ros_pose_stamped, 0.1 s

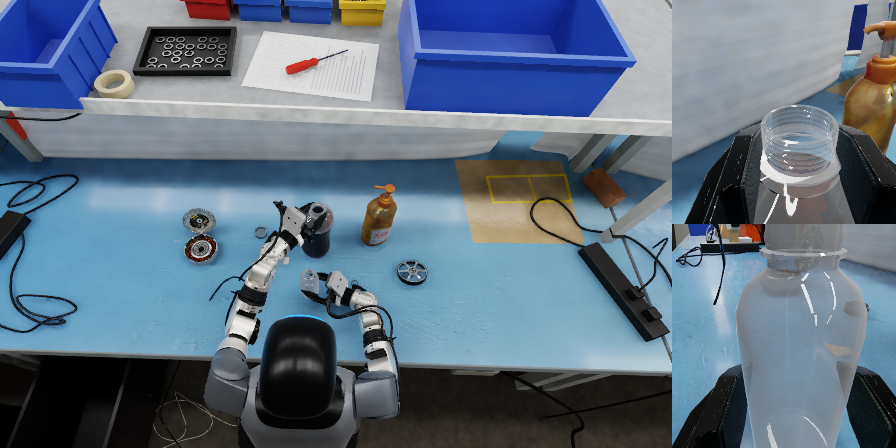R 310 19 62, 33 94 -9, 94 -33 0, 49. L 440 -1 239, 80 -60 -1, -60 -80 -6, 38. Camera -93 -47 1066, 51 0 -86, 4 -100 3
right_pose: {position: {x: 0.3099, y: 0.0187, z: 0.0622}, orientation: {x: -0.603, y: -0.428, z: -0.549, w: 0.390}}
right_gripper: {position: 0.0487}
left_pose: {position: {x: 0.4399, y: -0.0009, z: 0.2391}, orientation: {x: 0.669, y: -0.243, z: 0.673, w: 0.202}}
left_gripper: {position: 0.0376}

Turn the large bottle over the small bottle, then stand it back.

right_pose: {position: {x: 0.3098, y: 0.0186, z: 0.0619}, orientation: {x: -0.603, y: -0.428, z: -0.548, w: 0.390}}
right_gripper: {position: 0.0066}
left_pose: {position: {x: 0.4325, y: -0.0012, z: 0.2614}, orientation: {x: 0.642, y: -0.314, z: 0.694, w: 0.090}}
left_gripper: {position: 0.0000}
